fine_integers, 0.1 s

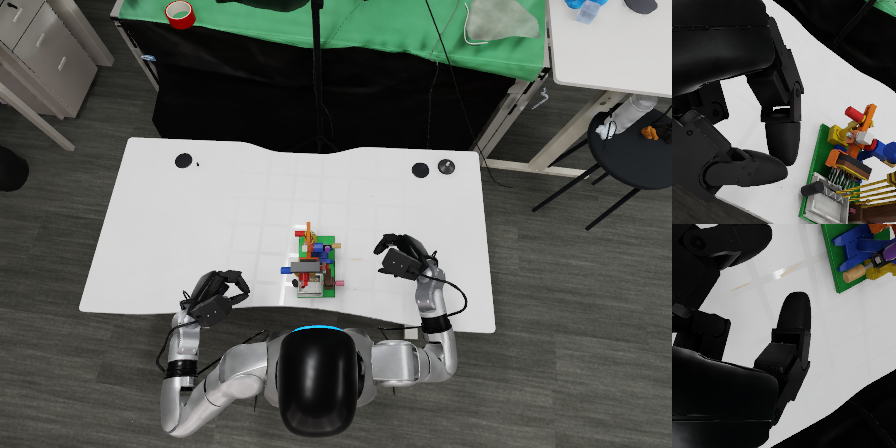R 250 -149 151, -14 70 -70, 98 17 -2, 38, tips 3 62 134, 1 109 129, -42 45 65. L 170 194 164, -6 -70 -71, -98 18 -9, 0, tips 17 -82 121, 16 -86 126, -36 -43 61. Camera -3 -33 1091, 36 0 -93, -2 -100 0
25047,-14859,15116,-15826,-18640,-6381,3757,292,6202,13443,68,10869,12949,-4240,4531,6460,16974,19377,16368,15597,-19472,7447,0,1743,-8245,12115,1562,-8647,12584,-3630,-4271,6057

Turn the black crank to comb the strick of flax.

23822,-16567,16522,-15471,-19191,-6894,4423,304,6270,13433,88,10786,12934,-4240,4531,6455,16992,19350,16394,15603,-19454,7446,0,1745,-8272,12100,1557,-8670,12596,-3630,-4272,6047
